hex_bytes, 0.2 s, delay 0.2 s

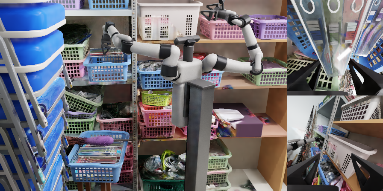R 380 146 1948, -85 -20 48, 52 -31 79, 89. L -277 443 2140, -23 94 24, 10 27 -96, 72. Base. Camera 1061, 0 34 94, 100 0 0

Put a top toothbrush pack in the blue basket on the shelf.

8008008008008008000247FC7588B67F17CB7EC63F800800800
